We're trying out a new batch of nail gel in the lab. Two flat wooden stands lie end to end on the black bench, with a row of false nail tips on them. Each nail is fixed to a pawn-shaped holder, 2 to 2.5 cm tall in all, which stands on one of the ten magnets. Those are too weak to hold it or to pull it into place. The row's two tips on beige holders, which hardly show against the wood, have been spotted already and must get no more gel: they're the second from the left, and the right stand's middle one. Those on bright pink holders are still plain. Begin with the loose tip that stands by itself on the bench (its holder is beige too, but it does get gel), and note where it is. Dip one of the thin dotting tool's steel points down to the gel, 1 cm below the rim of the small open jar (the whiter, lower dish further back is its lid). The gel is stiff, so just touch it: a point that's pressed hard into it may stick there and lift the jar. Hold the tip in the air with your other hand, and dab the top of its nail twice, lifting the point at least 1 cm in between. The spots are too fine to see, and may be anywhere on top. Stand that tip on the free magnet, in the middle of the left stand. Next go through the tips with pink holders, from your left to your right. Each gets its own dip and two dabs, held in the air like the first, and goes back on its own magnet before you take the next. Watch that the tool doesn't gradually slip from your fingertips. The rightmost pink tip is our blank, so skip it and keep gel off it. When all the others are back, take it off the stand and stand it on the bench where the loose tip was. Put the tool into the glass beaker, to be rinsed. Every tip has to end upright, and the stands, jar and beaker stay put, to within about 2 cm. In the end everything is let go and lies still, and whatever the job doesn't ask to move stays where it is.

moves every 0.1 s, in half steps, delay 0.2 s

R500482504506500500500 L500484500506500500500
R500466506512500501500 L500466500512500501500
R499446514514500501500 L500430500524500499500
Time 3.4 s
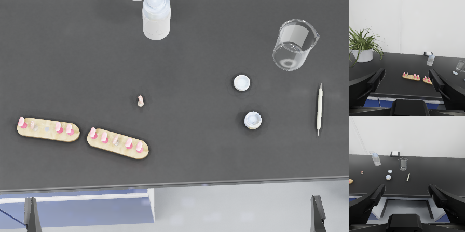C570 R576724296494526596600494507099 L430712291496502600600498504099

R501432520516502503500 L502396498534502497500
R501440528502502502500 L508392508528506491500
R503446534492504504500 L513408517517510487500
R502460542482504503492 L521446531497512482495
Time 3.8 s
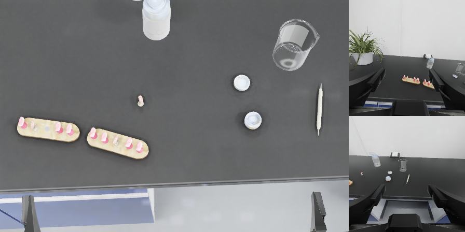C570 R576722298494526596600494507099 L430706292497496600600498503099

R502472548478504505492 L524474541481514477495
R504478554478506505490 L528492545473514475494
R503480558480506507493 L530502545467512475500
R503480566482506509489 L532508545465512474495
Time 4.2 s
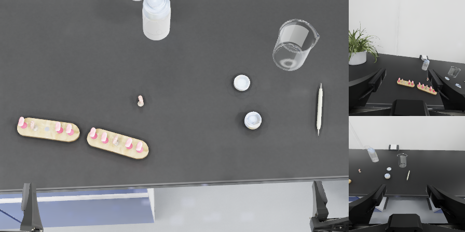C570 R576723303495542591600497507090 L434702296503504600599490497094

R503480572486506509492 L534508544465510474500
R503480578490506508486 L538508544465508472495
R502478582494504506490 L538510544465506472500
R502480586498504506484 L540508544465502472494
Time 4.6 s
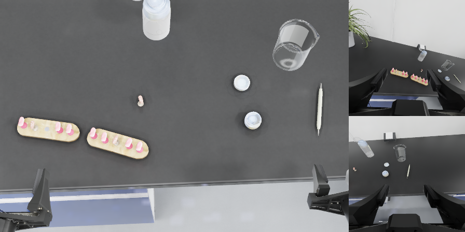C570 R575727310496557582600503503076 L439707302511528595597477496088

R502480588500504504488 L540508544465500472495
R504482588504506504483 L542506546465496472493
R502484588504506502488 L544504548465494472495
R500484588506506500483 L546502548467492473492
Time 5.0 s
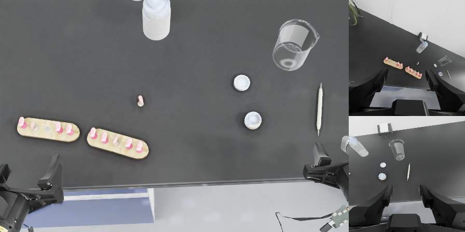C570 R575731321496565576600507499055 L445712308518549585592462503081

R498486588506506498488 L546502550467490473494
R496490582506506496493 L548500550469488473492
R497494578506508494500 L550498550469484471494
R495492574506508492500 L552498550469480469491
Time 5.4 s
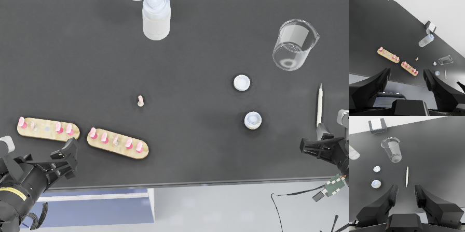C570 R576736331499568573600507495036 L450716314521564574587454516072

R495488572506508490500 L552494550469478469493
R493486562506506492500 L550494550469474471490
R490484552508502494500 L550494550469474471493
R486482545508498496500 L550494548471470471489
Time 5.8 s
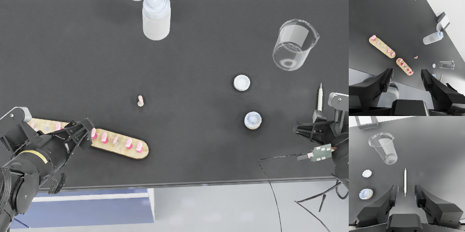C570 R577743340508571570599502487035 L458721324523578559577448538060

R482480543508496498500 L550494544473470473492
R482474537510496500500 L550492542473468473489
R483470531512494503500 L548490540473466475492
R483466525514494503500 L548490538473466475490
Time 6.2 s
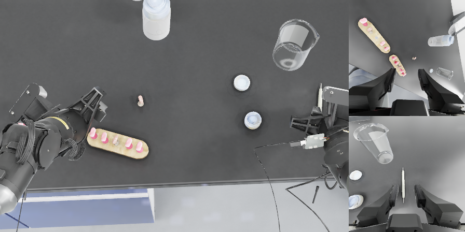C570 R578748344513573567599497483035 L465725333524585547562450560046

R481466523514492505500 L546488536473464475494
R483470517512492503500 L545488532473464477500
R483476511508492502500 L545486530475462477500
R485472513508492502500 L543484526475462479500
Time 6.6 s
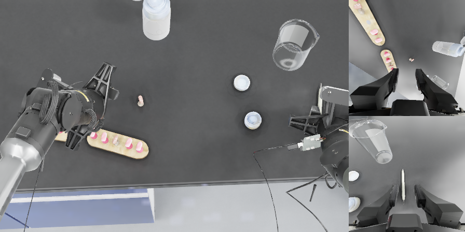C570 R578750345514573567598497482035 L471730342524590536543457580035

R485466517510492502500 L541482524475462479500
R485460519512492503500 L541478522475460481500
R485460519512492503500 L539474520475460481500
R485460517510494502500 L537472518475460481500
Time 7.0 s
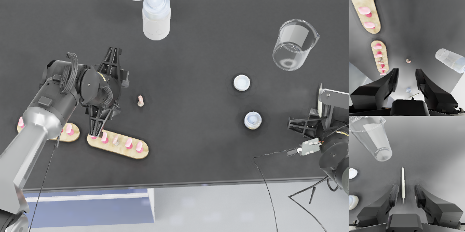C570 R578752344513574566598497483035 L476736349524594526521469593035

R485460519510494500500 L535470514477460481500
R487462517510494500500 L532468509477460483500
R489468516508496502500 L530466505479462485500
R492480510506496502500 L520472491478470489500
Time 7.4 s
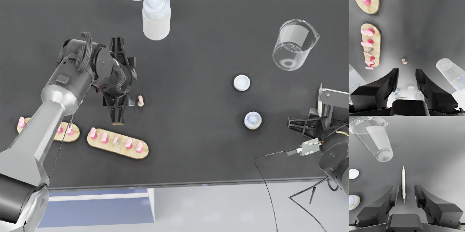C570 R577751344513573567599497484035 L480741355524595518500481598035

R494490506 L515480479480478491500
R498498502 L511480476488488493500
L511474480496494494500
L511458482500498494500
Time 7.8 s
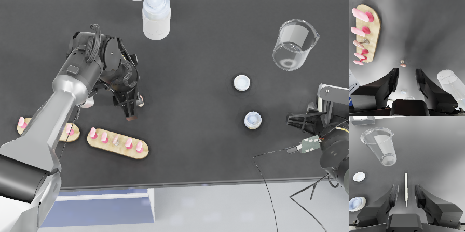C570 R576747346511571570599498486035 L482749357524597510480495598035

L511448482502500492500
L513440485502500492500
L513438485502500492500
L511438484502500492500
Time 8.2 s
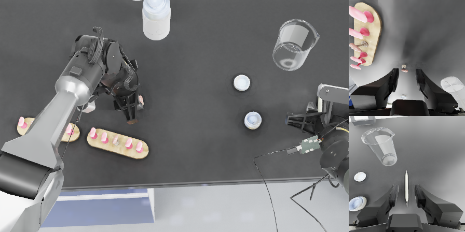C570 R576747346510571570599499487035 L481753356523597508479497598035

L513438485502500492500
L511440488504500494500
L508448492504500496500
L504466494
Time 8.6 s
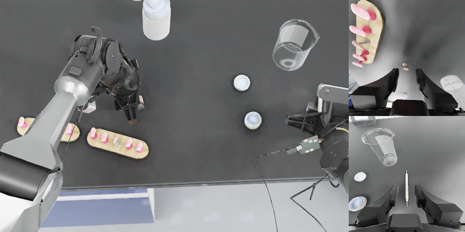C570 R575747346510570570599499487035 L482751356524597508478498598035

L502484498
L500494500
hold
hold
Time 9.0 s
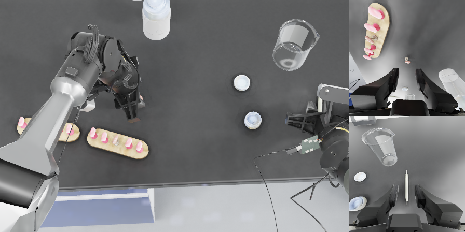C570 R575747346510570570599499487035 L483745355526596509478497598035

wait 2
R500516500 L504516502502498496500
R502532502500498500500 L508532504502496492500
R502550500 L512552505505494488500
R504562496 L512562509505494488500
R508554496 L506558508504496492500
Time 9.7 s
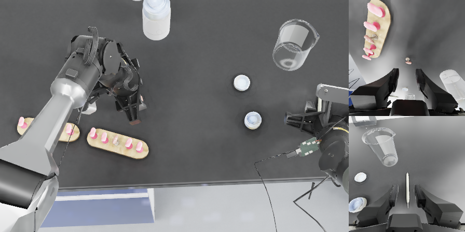C570 R575748347510570571599500487035 L483747354527596509477497597035

R508540496 L500552508
R510522498500502498466 L496538506
R510512496500502498466 L494528504
R510510494498502498481 L494520502
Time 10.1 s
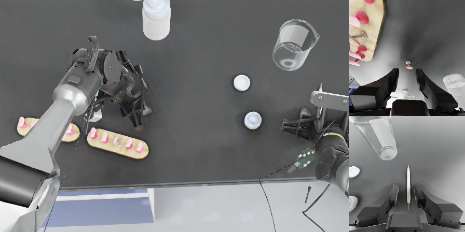C570 R574756347508571570599500488028 L485754354532594512475496597035

R510512492498502500494 L494518502
R510512492498502500495 L494518502
R510510492498502500494 L494516504
R508510492 L494516502
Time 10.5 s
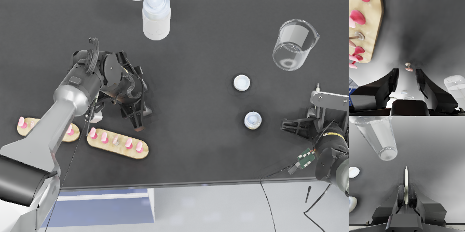C570 R574756347508570571599499489007 L485755354532594513475496597035

R506510492 L496510502
R504510494 L498506500
R504510494
R506498494494496496495 L500500500500500500475
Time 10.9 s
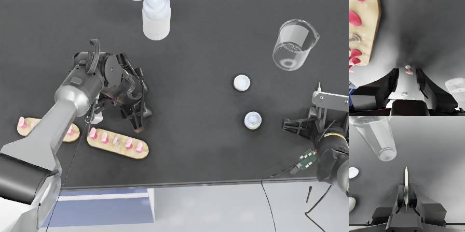C570 R575756347509569571599499489007 L485757354532594512475496597035

R508488492494490494495 L500500500500500500475
R510468492491478488495 L500500500500500500486
R510446492489466481495 L500500500500500500495
R506434496489458475495 L500482500500500500495
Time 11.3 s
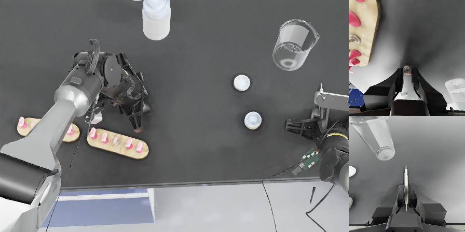C570 R577756346509571570599497490007 L485757355532594512475496597015

R502424506493454472495 L500466500500500500495
R497424512497454472494 L500438498500500500505
R494428510497454472495 L498412500
R488432505495454470495 L478416495502504500500
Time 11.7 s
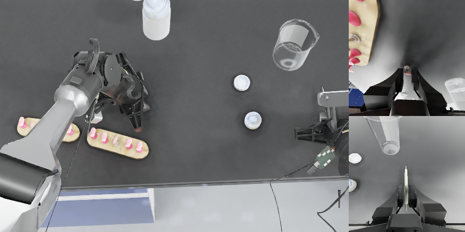C570 R579751343504577564599488508007 L485756355532594512475496597015

R484436503495454470495 L458432488504510500500
R482440501495456470495 L417460476504520502500
R476444501495458472495 L389478465504528502500
R470446501493456472495 L372488456502534502500
